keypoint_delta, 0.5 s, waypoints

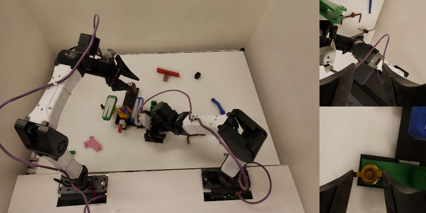R -49 898 372, -69 72 5, 1 -6 100, 47. L -108 623 471, 78 60 18, 52 -78 33, 46. Camera 945, -1 86 51, 100 1 0

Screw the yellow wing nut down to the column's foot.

R499499504500498505496500480 L500500500502496501497503499
